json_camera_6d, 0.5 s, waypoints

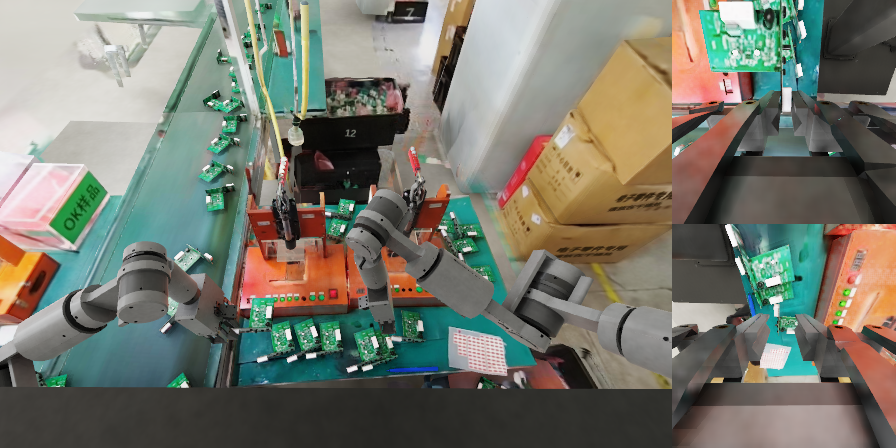R 128 227 772, 25 57 79, -1 -81 59, 29. L -247 253 760, 12 59 80, 3 81 -59, 11. Base. Camera 885, -1 -59 -81
{"right": {"position": [0.128, 0.227, 0.772], "rotation": [-0.969, 0.155, 0.192, -0.013, -0.809, 0.588], "gripper": 0.029}, "left": {"position": [-0.247, 0.253, 0.760], "rotation": [0.992, -0.096, -0.076, 0.033, 0.805, -0.592], "gripper": 0.011}, "base": [0.000, 0.000, 0.000]}

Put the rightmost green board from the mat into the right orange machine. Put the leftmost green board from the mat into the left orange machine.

{"right": {"position": [0.137, 0.255, 0.802], "rotation": [-0.995, 0.066, 0.079, -0.005, -0.800, 0.600], "gripper": 0.031}, "left": {"position": [-0.248, 0.253, 0.760], "rotation": [0.993, -0.095, -0.075, 0.033, 0.806, -0.592], "gripper": 0.000}, "base": [0.000, 0.000, 0.002]}
